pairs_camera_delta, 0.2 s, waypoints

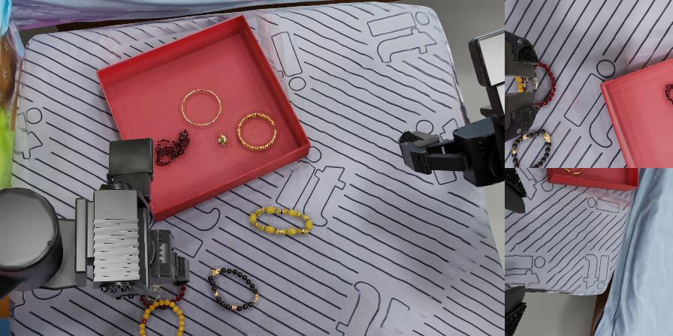R 240 -59 754, -11 -27 96, 94 -33 1, 82. L -130 148 817, 0 33 94, 100 -7 2, 18. Camera 869, 0 -32 -95

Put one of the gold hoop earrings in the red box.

R: position x=+0 y=+0 z=+0 rotation rx=+0.0 ry=+0.1 rz=+0.0 | L: position x=+1 y=-19 z=-21 rotation rx=+0.6 ry=+0.1 rz=-0.1 grip=-7
